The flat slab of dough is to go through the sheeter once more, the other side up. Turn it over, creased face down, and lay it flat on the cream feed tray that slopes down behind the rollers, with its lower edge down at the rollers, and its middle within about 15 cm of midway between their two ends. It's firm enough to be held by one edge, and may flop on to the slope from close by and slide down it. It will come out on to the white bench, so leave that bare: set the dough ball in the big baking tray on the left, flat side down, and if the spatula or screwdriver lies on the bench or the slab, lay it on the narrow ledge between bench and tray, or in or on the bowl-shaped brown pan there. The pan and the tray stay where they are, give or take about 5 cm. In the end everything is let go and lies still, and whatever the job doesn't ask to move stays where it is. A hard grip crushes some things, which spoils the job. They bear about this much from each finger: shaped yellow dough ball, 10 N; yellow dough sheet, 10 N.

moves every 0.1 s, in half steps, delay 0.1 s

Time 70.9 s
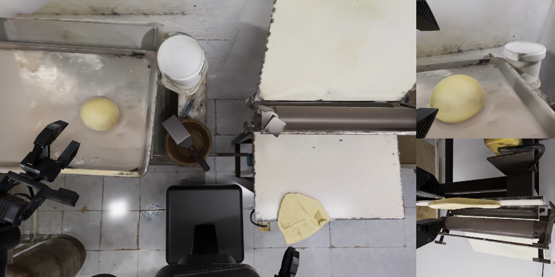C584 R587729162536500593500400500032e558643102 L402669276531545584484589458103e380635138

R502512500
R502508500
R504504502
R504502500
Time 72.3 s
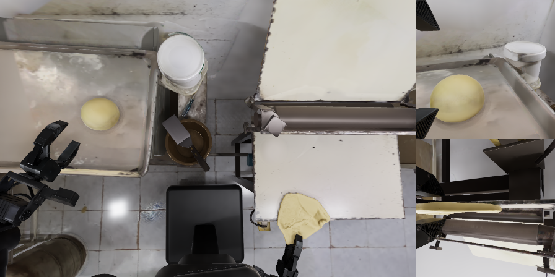C584 R593731177536500593500400500032e560645103 L402669276531545584484589458103e380635138

R512498523
R510498521
R510498517
R507496511
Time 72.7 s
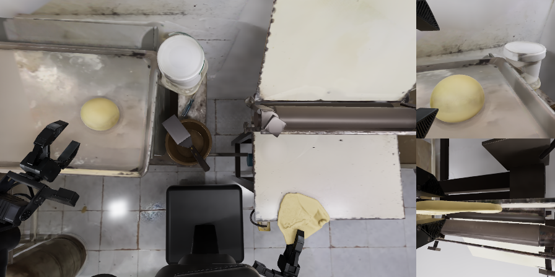C584 R594731180536500593500400500032e561646104 L402669276531545584484589458103e380635138

R507498509
R505498510
R507498511
R507498511
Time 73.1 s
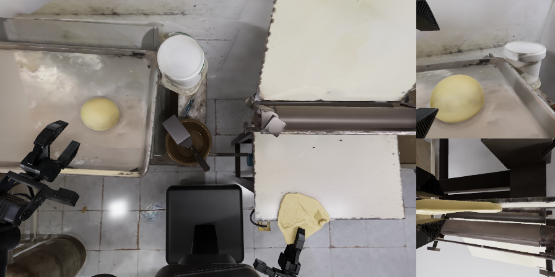C584 R595731182536500593500400500032e561646104 L402669276531545584484589458103e380635138

R507498511
R505498508
R504498504
R502498502502502500476
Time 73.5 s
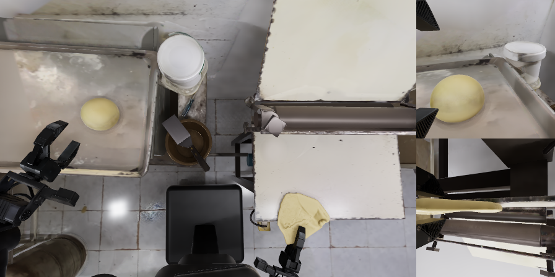C584 R595731183536500593500400500032e561647104 L402669276531545584484589458103e380635138

R502498502502502500476
R502500500500500500483
R502500498500500500495
hold
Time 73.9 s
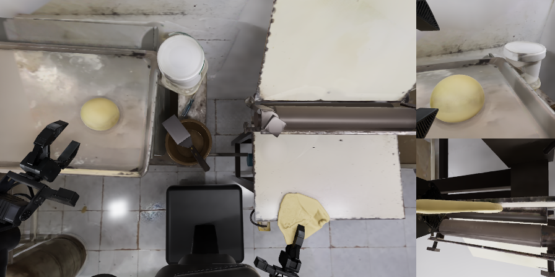C584 R596731183536500593500400500011e561647104 L402669276531545584484589458103e380635138

hold
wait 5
R500480500
R500462498
R509444505498498500500
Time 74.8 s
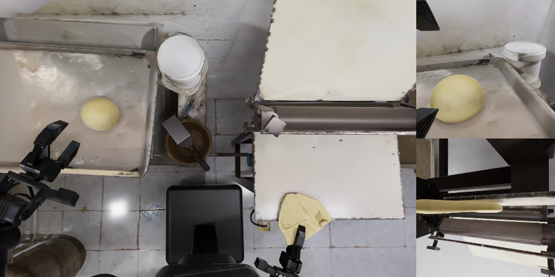C584 R596727183536500593500400499011e562643103 L402669276531545584484589458103e380635138

R518436514496496500500
R534418533494490501500e558420480
R545410547492486501500e581408487
R542406554492482501500
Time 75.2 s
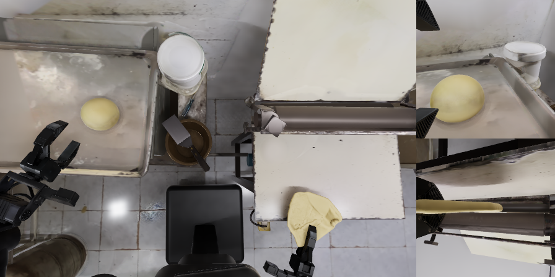C584 R603712190531504595501400504011e569629099 L402669276531545584484589458103e380635138

R544406552492482501500
R546406551492482499500
R546406553490482499500e581394527
R544408556490484499500e578392538
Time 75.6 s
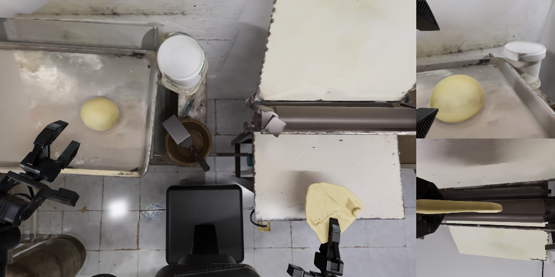C584 R613693200521510597502401510011e583610101 L402669276531545584484589458103e380635138

R538412556488482499500
R535416561486484500500
R531420567484488498500
R520428578482490498500
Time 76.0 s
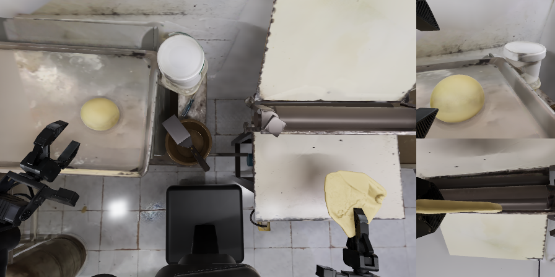C584 R621677213512520597502402520011e593592109 L402669276531545584484589458103e380635138

R515434583480492498500e521426546
R506446578482494498500e519438542
R499462568479496496500
R499466566481498496500
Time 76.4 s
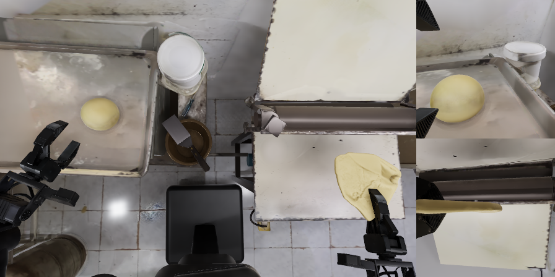C584 R624667228509535593502406535011e597580116 L402669276531545584484589458103e380635138

R497474543492498497500
R495478543490498497500
R498480557482502498500
R494468571481500496500
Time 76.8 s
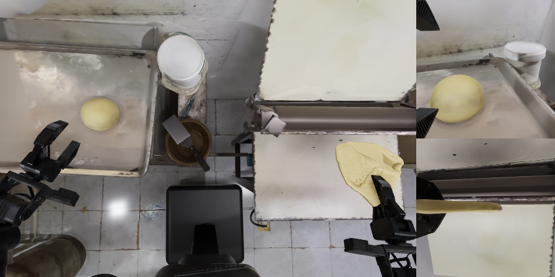C584 R624663239510545589502411545011e599576120 L402669276531545584484589458103e380635138

R493476549490498497500e517482530
R495478549490498497500e522482534
R498484559480502498500
R492474573479500496500
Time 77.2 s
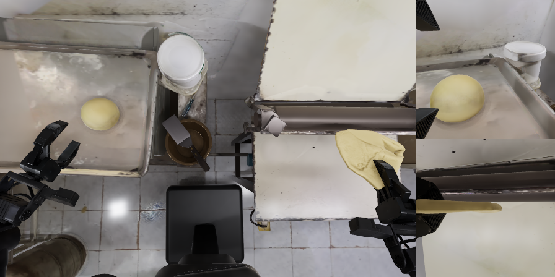C584 R624659249512556582503417556011e603574126 L402669276531545584484589458103e380635138

R491480547489498495500
R493484547487498495500
R496490559477502496500
R490480572481498496500
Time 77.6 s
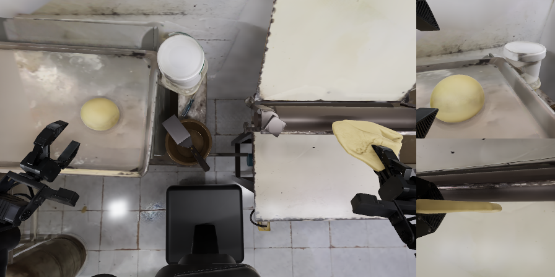C584 R621658260512567573502426567011e611575136 L402669276531545584484589458103e380635138

R490484572479500496500
R490490574475502495500e547508600
R487490568481500496500e538510590
R487498566479500496500
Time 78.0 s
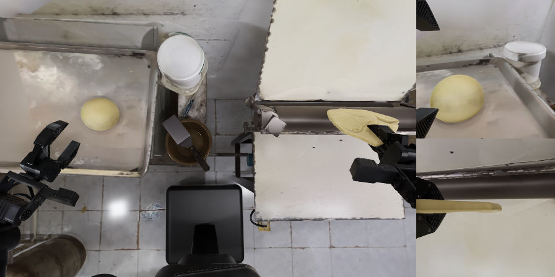C584 R618656273514578562501438578011e621578154 L402669276531545584484589458103e380635138

R487504568474502497500
R485500564480500498500
R483506562478502498500
R488510560474502497500
